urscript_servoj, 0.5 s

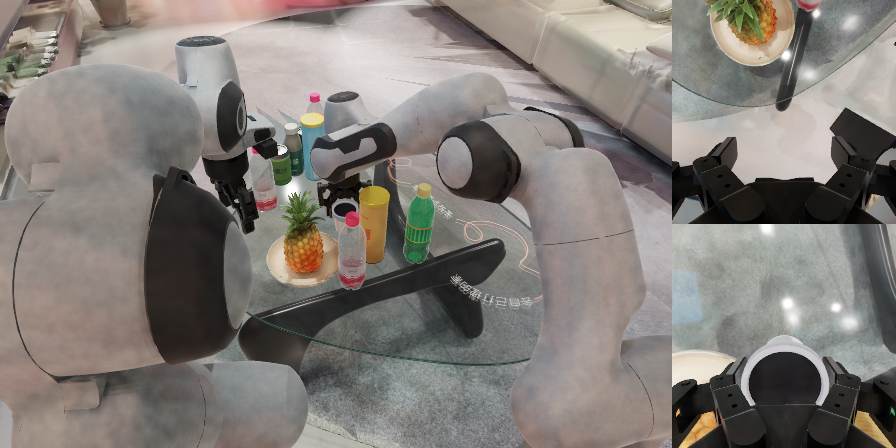R joints 13 45 15 -85 -14 128 -13, 651 45 82, 0 -1 -100, 0 -100 1, 67. L joints 1 -27 0 -144 0 117 12, 397 260 304, 0 1 -100, -83 -55 0, 85. Camera -264 88 879, 74 -1 -68, -4 -100 -2
servoj([0.2228, 0.7794, 0.2589, -1.4867, -0.2408, 2.2292, -0.2268]) # right
rq_move(55) # right
servoj([0.0175, -0.4737, -0.0025, -2.5186, 0.0076, 2.0466, 0.2173]) # left
rq_move(0) # left

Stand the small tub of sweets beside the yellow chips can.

servoj([0.2121, 0.8137, 0.2782, -1.4461, -0.2492, 2.2248, -0.2257]) # right
rq_move(175) # right
servoj([0.0171, -0.4634, -0.0021, -2.5126, 0.0000, 2.0473, 0.2176]) # left
